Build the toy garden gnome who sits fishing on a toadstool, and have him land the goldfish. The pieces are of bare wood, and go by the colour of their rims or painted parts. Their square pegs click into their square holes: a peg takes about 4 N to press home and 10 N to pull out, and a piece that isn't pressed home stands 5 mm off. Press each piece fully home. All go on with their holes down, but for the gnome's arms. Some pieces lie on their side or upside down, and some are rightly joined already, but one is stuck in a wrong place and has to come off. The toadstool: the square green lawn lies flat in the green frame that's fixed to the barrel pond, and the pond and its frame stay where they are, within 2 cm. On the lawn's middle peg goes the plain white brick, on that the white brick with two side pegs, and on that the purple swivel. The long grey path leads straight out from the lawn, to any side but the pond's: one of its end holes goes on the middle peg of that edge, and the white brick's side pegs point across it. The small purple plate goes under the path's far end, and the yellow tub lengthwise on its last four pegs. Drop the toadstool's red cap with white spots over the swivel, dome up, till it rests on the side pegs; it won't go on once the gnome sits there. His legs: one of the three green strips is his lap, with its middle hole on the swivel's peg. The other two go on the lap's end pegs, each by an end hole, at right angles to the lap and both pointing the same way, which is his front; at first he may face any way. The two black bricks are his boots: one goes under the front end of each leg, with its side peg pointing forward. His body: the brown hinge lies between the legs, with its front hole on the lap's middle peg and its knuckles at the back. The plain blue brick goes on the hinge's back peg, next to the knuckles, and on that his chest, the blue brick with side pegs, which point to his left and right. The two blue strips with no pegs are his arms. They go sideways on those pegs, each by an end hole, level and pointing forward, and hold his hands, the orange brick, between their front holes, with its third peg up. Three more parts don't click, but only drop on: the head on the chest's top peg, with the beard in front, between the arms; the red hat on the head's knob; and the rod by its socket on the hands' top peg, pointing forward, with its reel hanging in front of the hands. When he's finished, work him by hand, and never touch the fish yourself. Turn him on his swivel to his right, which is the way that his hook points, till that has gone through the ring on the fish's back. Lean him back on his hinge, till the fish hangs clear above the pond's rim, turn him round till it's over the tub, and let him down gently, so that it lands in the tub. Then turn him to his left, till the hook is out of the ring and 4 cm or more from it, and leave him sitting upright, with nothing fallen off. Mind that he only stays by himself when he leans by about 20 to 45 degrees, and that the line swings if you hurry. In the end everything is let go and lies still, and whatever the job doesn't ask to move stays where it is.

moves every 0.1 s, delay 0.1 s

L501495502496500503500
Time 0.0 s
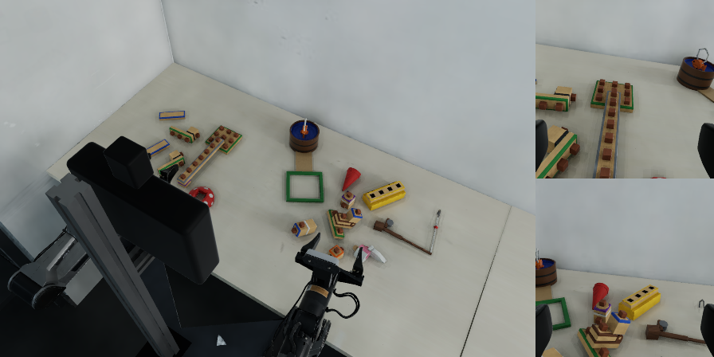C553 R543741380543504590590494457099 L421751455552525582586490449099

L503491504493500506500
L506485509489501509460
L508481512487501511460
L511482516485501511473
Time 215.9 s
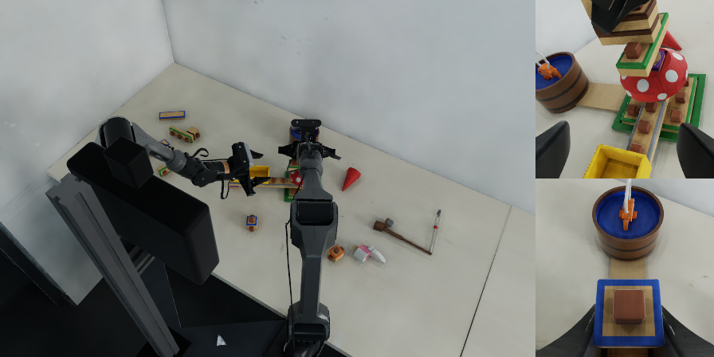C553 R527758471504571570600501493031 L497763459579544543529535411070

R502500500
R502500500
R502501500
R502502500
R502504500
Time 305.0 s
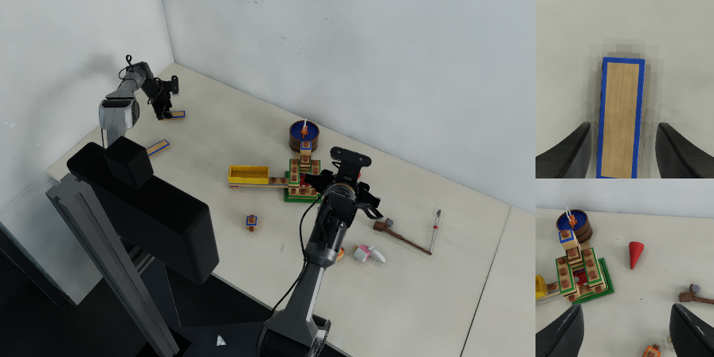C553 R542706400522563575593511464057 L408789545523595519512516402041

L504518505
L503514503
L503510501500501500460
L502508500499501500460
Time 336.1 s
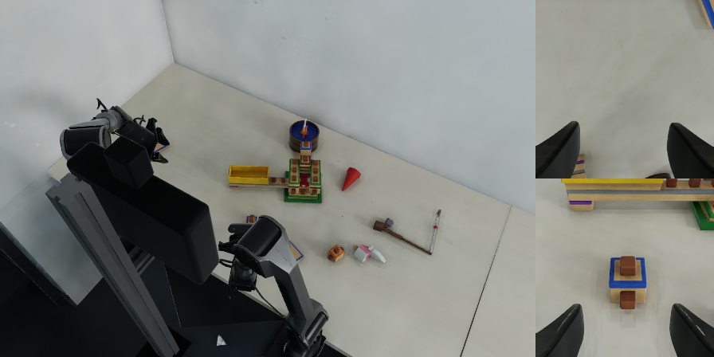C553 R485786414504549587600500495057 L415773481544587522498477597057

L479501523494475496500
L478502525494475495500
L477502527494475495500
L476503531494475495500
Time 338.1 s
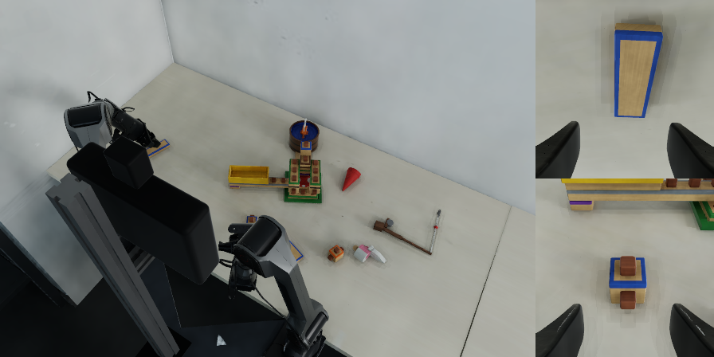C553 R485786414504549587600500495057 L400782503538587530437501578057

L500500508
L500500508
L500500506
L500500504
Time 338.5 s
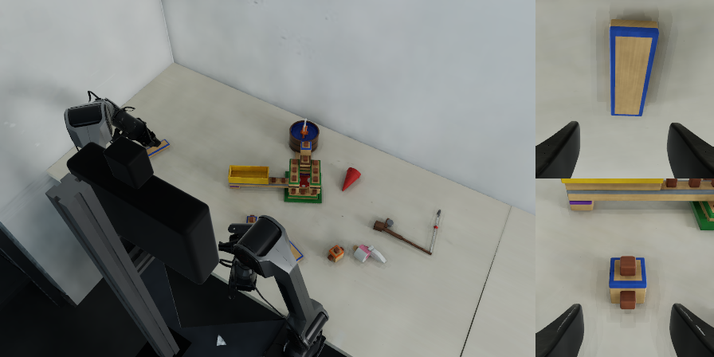C553 R485786414504549587600500495057 L400782504538587531437500578057

hold
hold
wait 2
R501504508 L504508503
R501508515 L507515506
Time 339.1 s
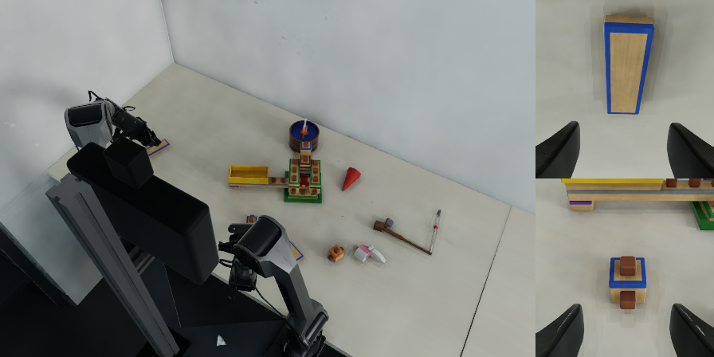C553 R485786414504549587600500495057 L400782505538587532437499577057

R501511521 L509520508
R501513523 L510521509
R501513521 L509519508
R500513519 L508517508
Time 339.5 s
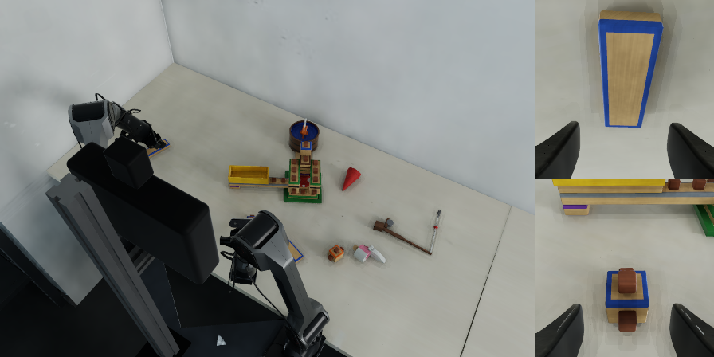C553 R486789421505549587600500494057 L403789507538587532437499578057

R500513517 L507516507
R500512516 L507515507
R501510511 L505511505
R501507507 L503507504
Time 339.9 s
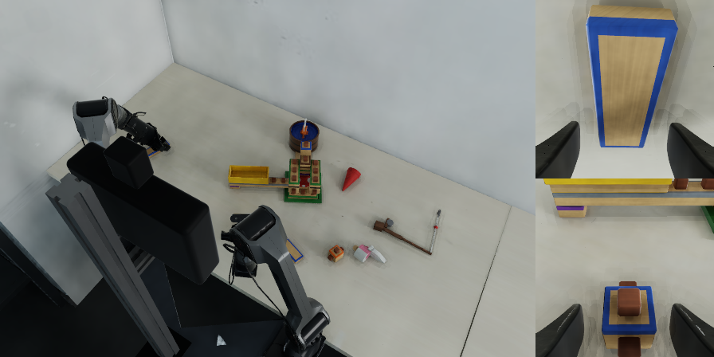C553 R486792426505548587600500494057 L405794510537587532437499577057

R500505503499500499460 L501502502500500499460
R500504501499500499460 L500500501500500499460
R500504500499500499460 L500500500500500499460
R501504499499499499470 L500500499500500499470
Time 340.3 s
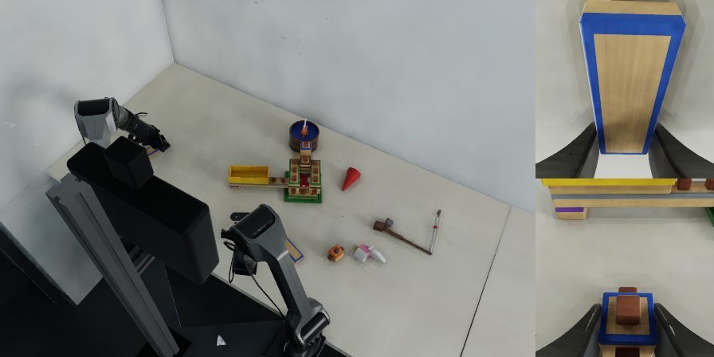C553 R485792428505548588600501494031 L406795511538587532437499577031

R501504499499500499470 L500500499500500500470
R501504499499500499470 L500500499500500500470
R501499499 L500495498
R502495499 L500491498
R501485498 L500481498
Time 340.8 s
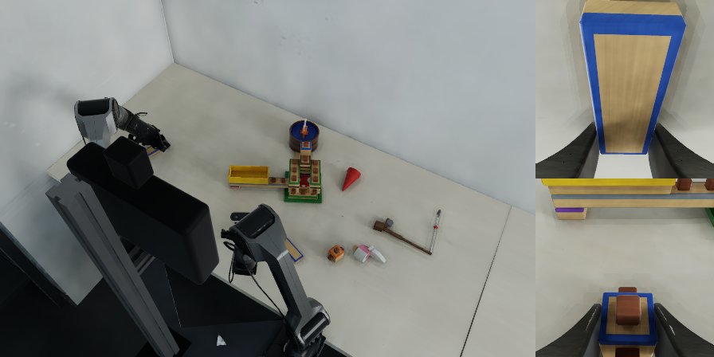C553 R485792428505548588600500495031 L406795511538587533436499577031

R501475498 L500472498
R501477499 L500476498
R501485499 L500485499
R501492499 L501493498
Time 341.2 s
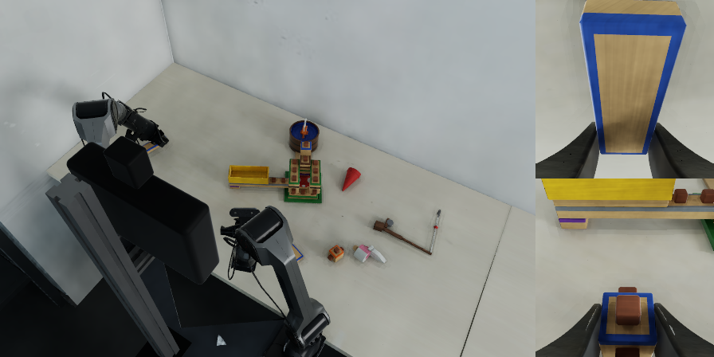C553 R485788428505550587600500494031 L406789511538587533436499577031

R501494499 L501496498
R501494500 L500496499
R501495500 L500496499
R501497500 L500497499
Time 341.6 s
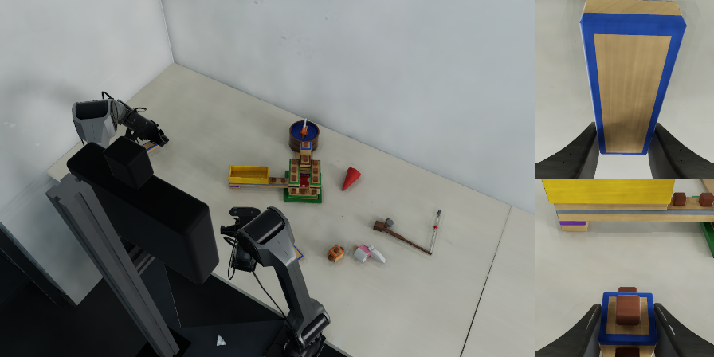C553 R486787428505549587600500494031 L406789510538587532436499577031

L500498500
hold
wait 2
R500493500 L500488498501501501490
R500486501 L501477497502502502490
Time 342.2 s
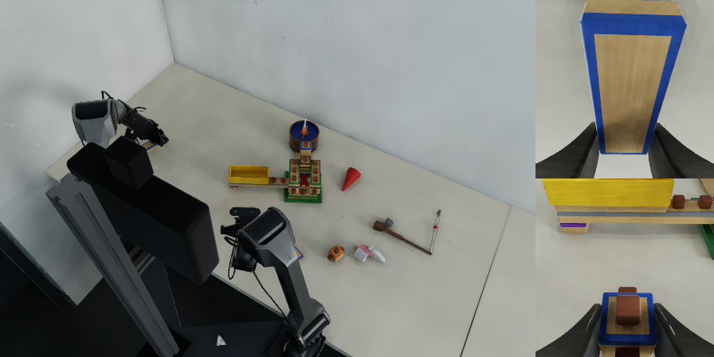C553 R486786428505549587600500495031 L406788510538587532437499578031

R501477500499499500490 L502468491507506506490
R501472499 L502465486511509510490
R502468498496498502490 L504470483513513513490
R504467497495497503490 L504477482513515515490
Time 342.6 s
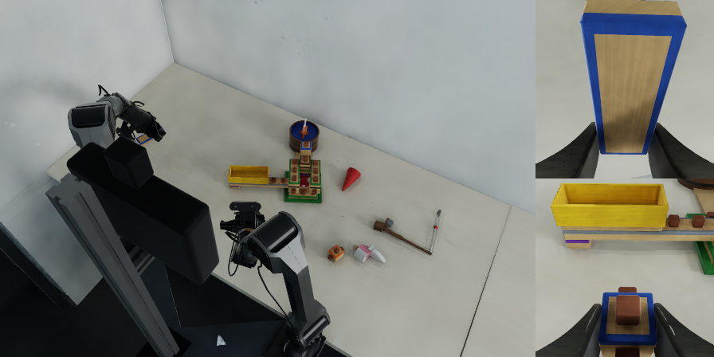C553 R486778427504549587600500495031 L406776508535586538442488581031

R504468496493494504490 L503482484513515516490
R502468496493492505490 L501484487514515516490
R501470496493490506490 L501485489514515517490
R499471496494488506490 L501486490514516517490
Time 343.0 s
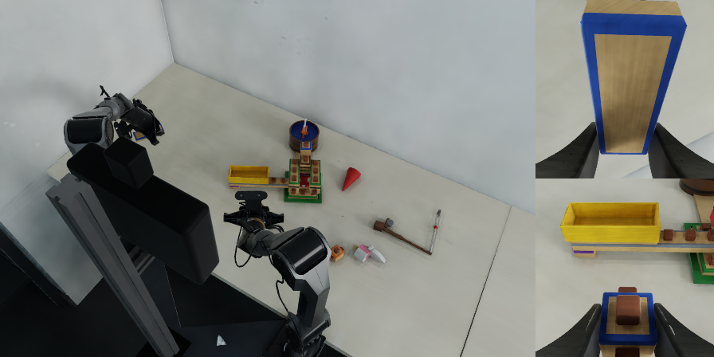C553 R488767425497556583600505500031 L408768503528585545460468586031

R499471495496487506490 L501487491514516517490
R498471495498486506490 L501488492514516517490
R498470494500485506490 L502489493514516517490
R497470494501484506490 L502489494514516517490
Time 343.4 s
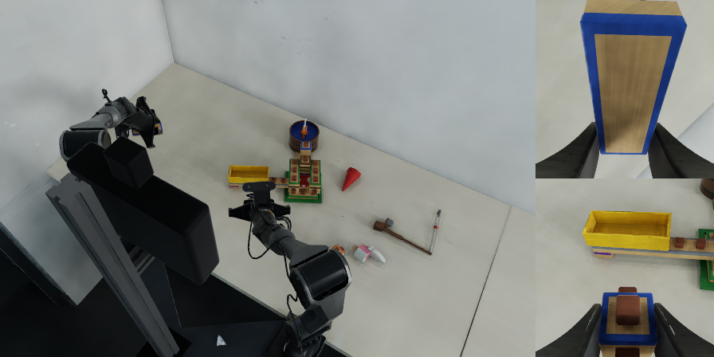C553 R490758423483559579598512512031 L408763499523582552482451585031

R497469492503483504490 L502488495514516517490
R498469491505483503490 L503488495514516517490
R499469490506483503490 L503488496515516517490
R499468489507483503490 L504488496515516517490
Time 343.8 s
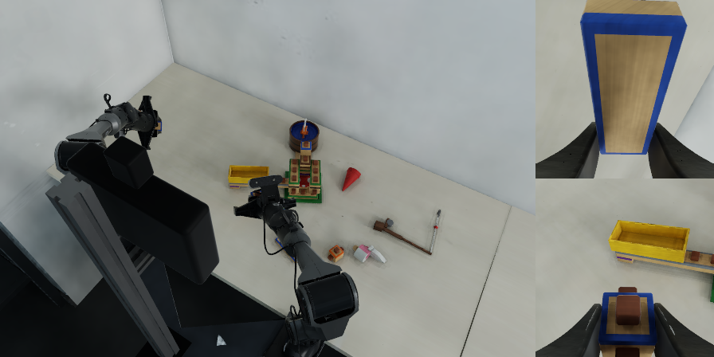C553 R491750421468556576595516529031 L409759497519578560506438578031

R499468487507483502490 L504488497515516517490
R498469485507483501490 L505487498515516517490
R499471483508483500490 L506487498515516517490
R500473481508483499490 L507487498515516517490
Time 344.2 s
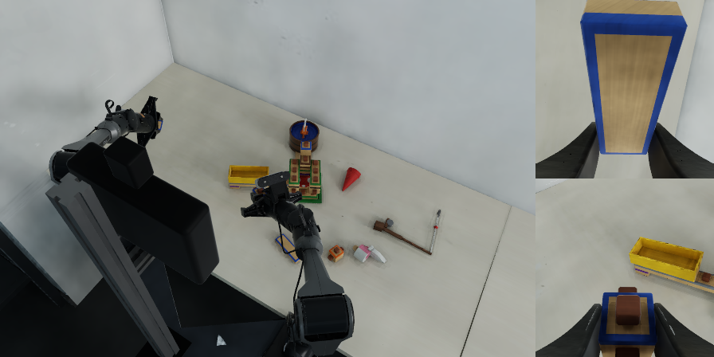C553 R492740417454550574588516544031 L411754495518572567530431566031

R501474479508483498490 L508487498516516517490
R500475478508483498490 L508486498516516517490
R500477476507483497490 L509486498516516517490
R499479476507482497490 L510486498516516517490
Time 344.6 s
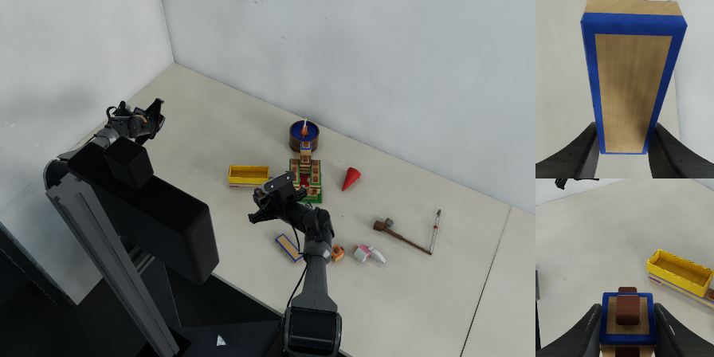C553 R494733410443544570580511559031 L413750494518564574552430548031

R493484485505485497490 L512486498516516517490
R487488495503488498490 L513485498516516516490
R486492503501494499490 L514485497516516516490
R487496507500496500490 L515485496517516516490
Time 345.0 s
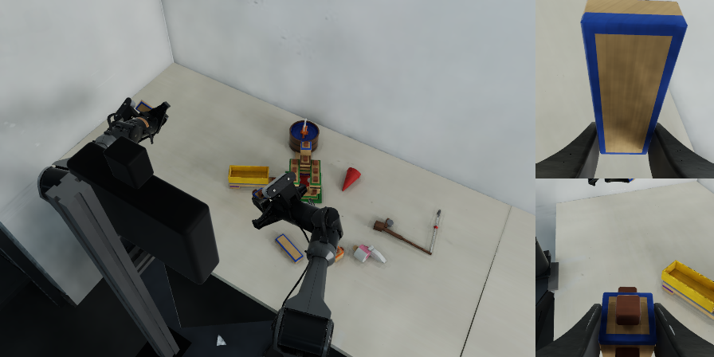C553 R493728406435542564572505570031 L416746493521556580571435527031

R492500507 L516485495517516516490
R497500507 L517485495517516516490
R499499505 L518486495516516515490
R499499504 L517488495515514513490
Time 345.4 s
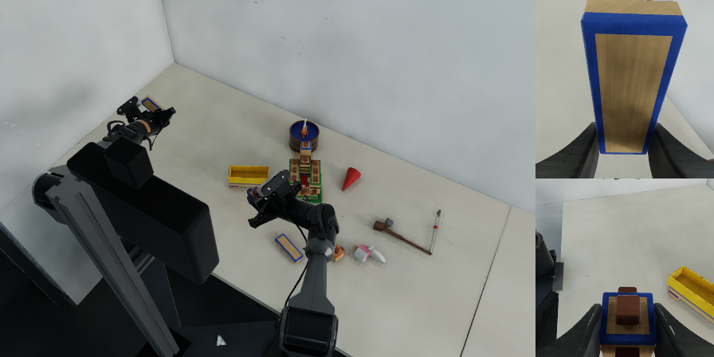C553 R490728407434542562570504571031 L419741492526547584584446505031

R499499504 L515490495513512511490
R499499504 L514491495511510509490
R499499503 L513492496510508507490
R499499501 L513493496509508506490
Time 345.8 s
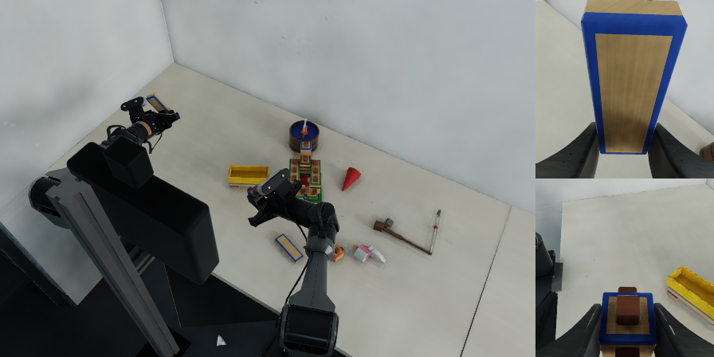C553 R490728408434543562570504571031 L423738490531541586589457488031

L512494496509507505490
L511494496508506505490
L509495497506504503490
L506496498504502501490
